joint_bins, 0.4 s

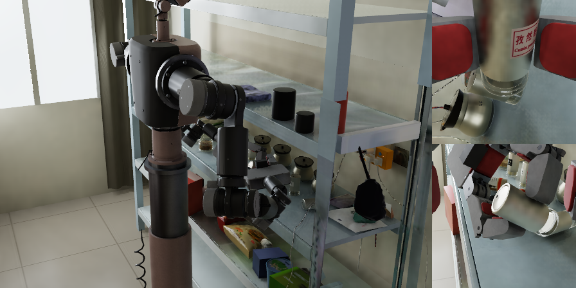R joints -102 68 -136 85 -48 35 -141, 340 2 152, 28 95 -13, 96 -27 9, 106. L joints -95 -75 130 -54 52 -53 16, 393 29 92, 20 -96 -21, -45 10 -89, 8. Torso joints 233. Base. Camera -513 -1553 869, 38 86 -34, 91 -41 0

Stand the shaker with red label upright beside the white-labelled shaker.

124 122 129 137 128 125 134 255 135 128 135 115 122 157 76 1 128 128 128 128
